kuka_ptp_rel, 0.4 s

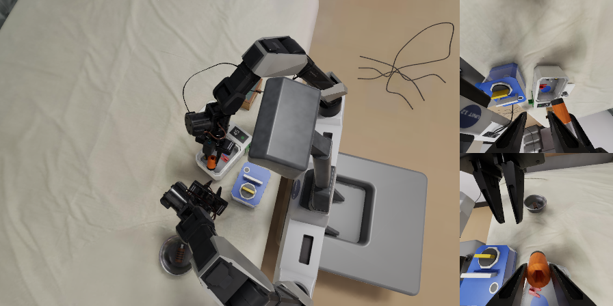R joints 42 114 -88 28 9 -40, 324 -8 207, 5 49 -87, 99 -17 -4, 29. L joints -30 102 -70 25 -26 -99, 290 79 216, -8 -63 -77, 93 -32 17, 29. Camera 207 206 1051, 7 -28 -96, -97 -26 0

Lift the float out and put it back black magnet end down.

R: PTP_REL {A1 2.51, A2 15.31, A3 -27.60, A4 27.60, A5 -17.01, A6 14.65}
R: GRIP(18.3)
L: PTP_REL {A1 -8.09, A2 -4.14, A3 7.28, A4 3.14, A5 13.99, A6 34.86}
L: GRIP(27.7)
